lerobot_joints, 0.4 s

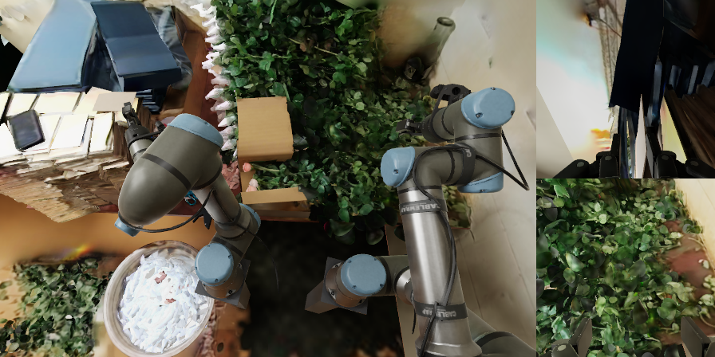R joints -72 -55 -111 -78 84 16, 360 -349 437, 48 -7 -87, -19 -98 -2, 87. L joints -12 -102 -138 60 54 89, 470 564 362, 88 48 0, 0 0 -100, 29. Camera -169 49 1098, 48 3 -88, 7 -100 0
{"right_j1.pos": -72.3, "right_j2.pos": -54.6, "right_j3.pos": -110.8, "right_j4.pos": -77.5, "right_j5.pos": 83.7, "right_j6.pos": 15.6, "right_grip.pos": 100, "left_j1.pos": -12.2, "left_j2.pos": -101.8, "left_j3.pos": -137.5, "left_j4.pos": 60.4, "left_j5.pos": 53.9, "left_j6.pos": 89.4, "left_grip.pos": 33}

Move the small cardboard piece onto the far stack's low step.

{"right_j1.pos": -72.3, "right_j2.pos": -54.6, "right_j3.pos": -110.8, "right_j4.pos": -77.5, "right_j5.pos": 83.7, "right_j6.pos": 15.6, "right_grip.pos": 100, "left_j1.pos": -11.8, "left_j2.pos": -99.7, "left_j3.pos": -137.9, "left_j4.pos": 54.4, "left_j5.pos": 53.1, "left_j6.pos": 84.7, "left_grip.pos": 41}
